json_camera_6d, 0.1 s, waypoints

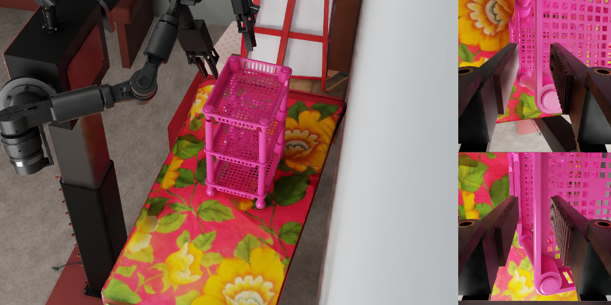R -61 -253 2234, 28 59 76, 92 7 -39, 29. L 73 -363 2335, 21 86 46, -31 50 -81, 28. Camera 1961, 0 -68 -74
{"right": {"position": [-0.061, -0.253, 2.234], "rotation": [0.285, -0.806, 0.518, 0.917, 0.072, -0.392], "gripper": 0.029}, "left": {"position": [0.073, -0.363, 2.335], "rotation": [0.928, -0.024, -0.373, -0.311, 0.502, -0.807], "gripper": 0.028}}

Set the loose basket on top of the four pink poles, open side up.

{"right": {"position": [-0.071, -0.266, 2.222], "rotation": [0.276, -0.811, 0.517, 0.921, 0.068, -0.385], "gripper": 0.030}, "left": {"position": [0.073, -0.384, 2.330], "rotation": [0.925, -0.036, -0.377, -0.308, 0.509, -0.804], "gripper": 0.030}}
